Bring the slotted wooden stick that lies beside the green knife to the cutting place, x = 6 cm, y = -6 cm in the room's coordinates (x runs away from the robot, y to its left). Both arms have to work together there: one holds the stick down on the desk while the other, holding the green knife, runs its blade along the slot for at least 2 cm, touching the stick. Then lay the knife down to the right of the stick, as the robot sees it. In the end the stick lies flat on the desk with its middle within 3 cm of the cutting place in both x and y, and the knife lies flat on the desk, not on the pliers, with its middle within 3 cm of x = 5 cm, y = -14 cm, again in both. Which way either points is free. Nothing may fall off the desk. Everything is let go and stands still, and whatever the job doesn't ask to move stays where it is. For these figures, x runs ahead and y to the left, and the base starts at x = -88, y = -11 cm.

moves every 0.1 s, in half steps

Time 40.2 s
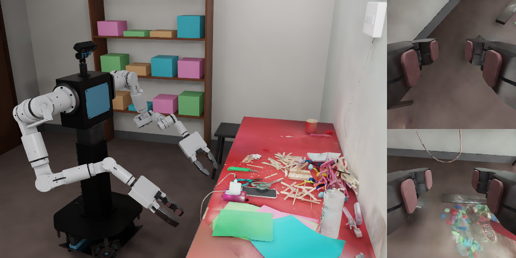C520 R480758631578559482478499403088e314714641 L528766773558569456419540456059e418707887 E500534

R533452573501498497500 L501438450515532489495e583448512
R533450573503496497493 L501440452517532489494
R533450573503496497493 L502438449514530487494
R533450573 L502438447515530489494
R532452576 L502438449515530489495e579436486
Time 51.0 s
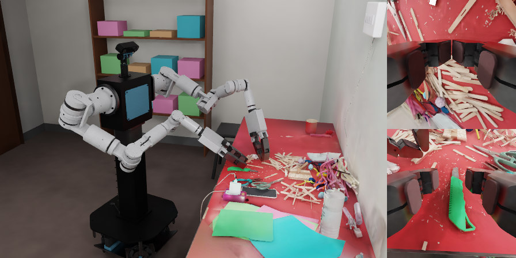C520 R566708682581554479476498403062e423679651 L597710695522585452478552582014e531649809 E500534

hold
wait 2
R500502496 L499500494
R499502494 L496500489499502498500
R498500492 L496500489
R498500492 L496502489500502500500
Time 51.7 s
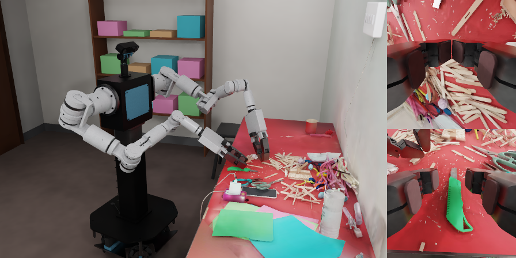C520 R566707680581554479476499403062e422679650 L596710693522585452479553582014e531649808 E500534

R499502494 L494502489
R500502496 L495502491500502500500e490506482
R500502496 L498500492e489506481
R500504496 L495500491
R498504496 L496502493
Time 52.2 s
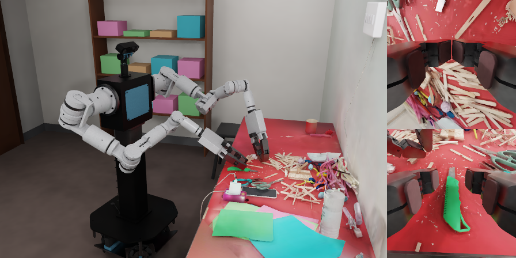C520 R566708679581554479476499403062e422680649 L596710691521585451480553583014e529649805 E500534

R498502496 L496502493500502500500
L497500495
R501502497 L498502496
L498504496
R499502498 L498504496
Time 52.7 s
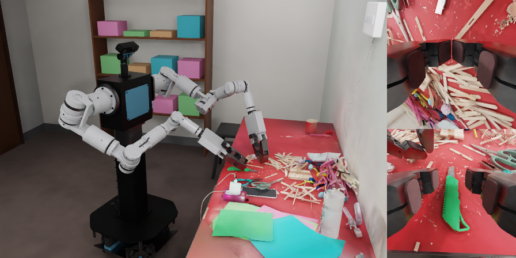C520 R566708679581554479476499403062e421680649 L595711690521585451481552583014e529649804 E500534

R499504498500502500500 L498502496500502500500e491504489
R501504497 L498504496e491504489
R500502500e502494492 L497504495
R500502500e501494490 L498504496
R500502496 L498502496
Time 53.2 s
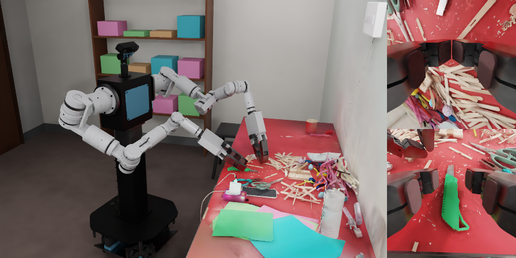C520 R566709678581554478475499403062e422679648 L595711689520585451482553583014e528650802 E500534

R499504498 L500504496
L500504496500502500500
hold
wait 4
R500502500 L499500498
R500506500 L499502498
